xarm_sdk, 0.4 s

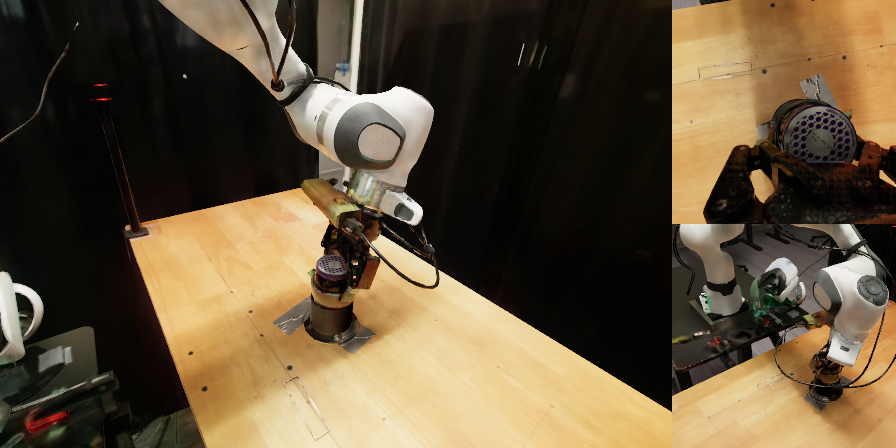R 578 85 89, -34 5 -94, 13 99 1, 84. Camera 307 -314 472, 50 73 -47, 84 -54 5
arm.set_servo_cartesian([578.5, 85.3, 89.2, 179.5, -20.1, 172.8])
arm.set_gripper_position(801)

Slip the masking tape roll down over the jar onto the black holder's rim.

arm.set_servo_cartesian([578.4, 85.5, 89.1, 179.4, -20.1, 172.8])
arm.set_gripper_position(850)
